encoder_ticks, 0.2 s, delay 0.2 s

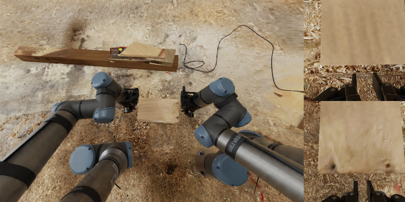R joints -49 -74 -148 -38 101 -48, 291 -162 83, 0 26 -96, 100 -1 -1, 17. L joints -82 -72 -145 -55 75 99, 294 145 83, -1 -26 -97, -100 1 1, 29. Camera 69 2 769, 36 4 -93, 6 -100 -2
1487,1211,359,1614,3202,1500,17,1118,1232,394,1418,2905,3172,29

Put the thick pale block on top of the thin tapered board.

1496,1180,346,1660,3200,1510,0,1103,1205,381,1462,2904,3158,0
